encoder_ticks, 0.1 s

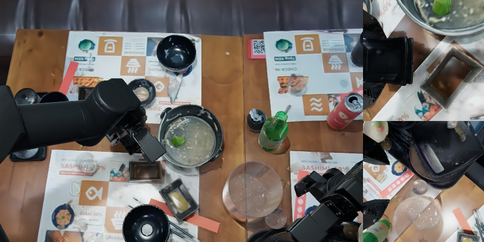R joints -64 -83 64 -154 6 29 91, 267 -218 225, 0 -1 -100, 74 67 0, 59. L joints 72 149 39 -99 6 14 -48, 473 205 45, 11 12 -99, -65 76 2, 68. Camera 144 51 1057, 34 1 -94, 2 -100 0
1323,1106,2782,296,2119,2378,3083,59,2863,3745,2494,925,2119,2203,1505,68

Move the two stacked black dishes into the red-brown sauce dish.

1323,1106,2782,296,2119,2378,3083,60,2843,3727,2527,994,2203,2242,1450,27
